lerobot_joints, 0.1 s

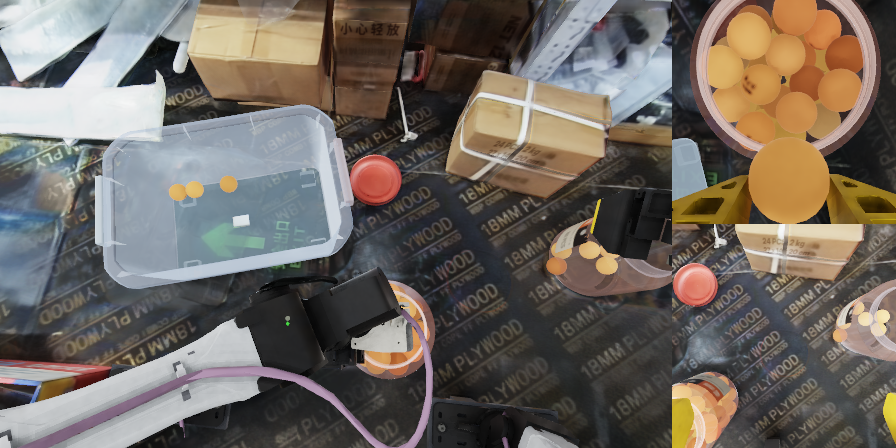R joints -14 78 98 -83 -5 -11, 276 -322 481, 45 -2 -89, -2 -100 1, 94. L joints -61 88 58 -43 9 22, 139 -26 264, 2 -33 -94, -99 -10 2, 38. Camera 142 0 844, 26 3 -96, 10 -100 0
{"right_j1.pos": -13.7, "right_j2.pos": 78.0, "right_j3.pos": 97.7, "right_j4.pos": -83.3, "right_j5.pos": -5.3, "right_j6.pos": -11.4, "right_grip.pos": 100, "left_j1.pos": -60.5, "left_j2.pos": 88.3, "left_j3.pos": 58.4, "left_j4.pos": -42.5, "left_j5.pos": 8.5, "left_j6.pos": 22.0, "left_grip.pos": 40}

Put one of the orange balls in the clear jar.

{"right_j1.pos": -13.7, "right_j2.pos": 78.0, "right_j3.pos": 97.7, "right_j4.pos": -83.3, "right_j5.pos": -5.3, "right_j6.pos": -11.4, "right_grip.pos": 100, "left_j1.pos": -62.3, "left_j2.pos": 91.0, "left_j3.pos": 60.3, "left_j4.pos": -40.0, "left_j5.pos": 7.2, "left_j6.pos": 19.4, "left_grip.pos": 38}
